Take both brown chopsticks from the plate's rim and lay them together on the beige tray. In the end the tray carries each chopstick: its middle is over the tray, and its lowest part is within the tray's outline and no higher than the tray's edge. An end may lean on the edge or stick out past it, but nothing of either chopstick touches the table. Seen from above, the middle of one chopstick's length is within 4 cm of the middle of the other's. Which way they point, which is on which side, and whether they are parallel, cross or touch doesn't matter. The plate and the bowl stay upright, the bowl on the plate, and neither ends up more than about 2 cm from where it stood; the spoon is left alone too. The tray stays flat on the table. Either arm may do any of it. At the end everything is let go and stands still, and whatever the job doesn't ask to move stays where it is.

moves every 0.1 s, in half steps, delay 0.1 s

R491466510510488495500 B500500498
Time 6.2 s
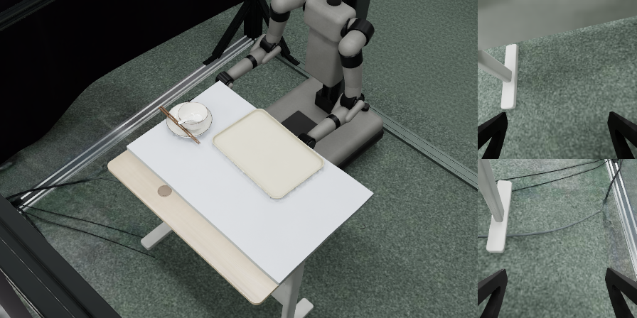C552 R449999692436565459433480572089e541947765 L542998587454565440437523574089e623947674

R485434522519476491500 L503504503
R476400524522470493495 L503504503
R480394517521468495495 L503504503
R491406513522468490490 L503504503
R494412516525470490493 L503504503
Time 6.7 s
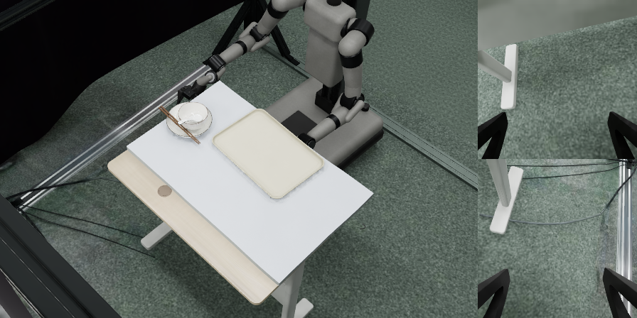C552 R446982695451576458418476552083e528937773 L542998587454565440437523574089e622947674

R492406517524470492489
R491400513524470492492
R490402518524472492487
R490402518524472492492
R488406525526474492487
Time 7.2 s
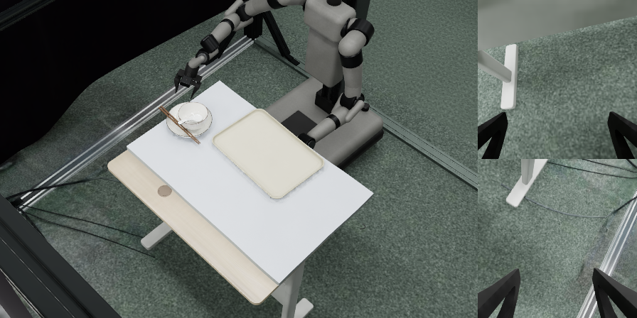C552 R445959697469588462405476522064e512912779 L542998587454565440437523574089e622947674

R486402522525474493491
R482394516522472493488
R482394516522472493493
R488396516522472493490
R491398513522472493493
